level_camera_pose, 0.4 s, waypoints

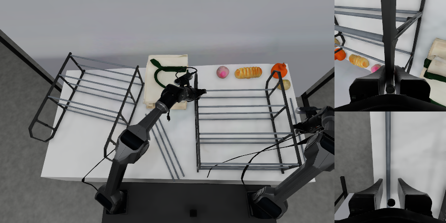R 599 1052 307, -1 100 -1, -100 -1 1, 25. L 76 905 455, 46 82 34, -88 48 3, 13. Camera 1084, -7 92 38, 100 8 0
R650763327499600499400499501025 L519726364546582534412548503013

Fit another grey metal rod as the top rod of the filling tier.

R650767327499600500400499501024 L519726364546582534412548503000
